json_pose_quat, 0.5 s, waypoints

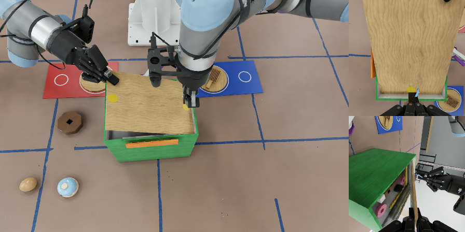R 506 -116 300, 55 78 -31, -1 38 93, 6. L 551 80 272, 0 0 -100, -100 -3 0, 0. Camera 844 2 810, -41 7 -91, 6 100 4
{"right": {"position": [0.506, -0.116, 0.300], "rotation": [0.243, 0.154, 0.794, 0.535], "gripper": 0.006}, "left": {"position": [0.551, 0.080, 0.272], "rotation": [0.002, 0.718, -0.696, 0.000], "gripper": 0.000}}

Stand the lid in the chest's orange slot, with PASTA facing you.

{"right": {"position": [0.495, -0.134, 0.357], "rotation": [0.242, 0.154, 0.794, 0.536], "gripper": 0.000}, "left": {"position": [0.477, 0.033, 0.413], "rotation": [0.132, 0.666, -0.727, 0.101], "gripper": 0.035}}
